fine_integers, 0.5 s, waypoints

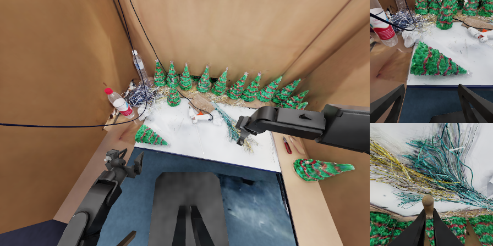R 493 -304 67, 42 -23 -88, 49 87 1, 10. L 330 251 128, 87 -15 -47, -16 -99 0, 77. Base. Camera 217 27 589, 50 0 -87, 0 -100 0
49341,-30435,6733,6673,25701,-1617,1025,33030,25104,12839,26088,-2088,15739,7715,0,0,0

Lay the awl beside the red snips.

46863,-49517,5242,9411,24955,-4867,492,33047,25095,12841,26082,-2065,15747,7752,0,0,-1
